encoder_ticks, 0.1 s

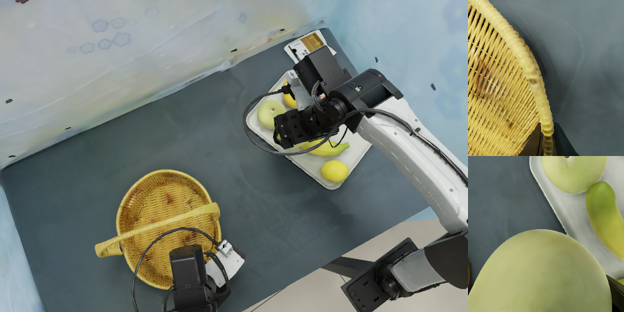R joints -1 105 94 -68 -13 15, 389 -203 166, 19 21 -96, -23 -94 -26, 76. L joints -23 81 48 -43 4 51, 248 113 78, 19 -16 -97, -95 -28 -14, 7. Camera 275 23 841, 20 -13 -97, -55 -84 0
2034,3244,3119,1278,1905,2216,76,1791,2965,2595,1554,2097,2632,7

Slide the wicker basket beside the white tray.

2115,3319,3239,1225,1854,2228,71,1790,2991,2622,1533,2169,2850,1
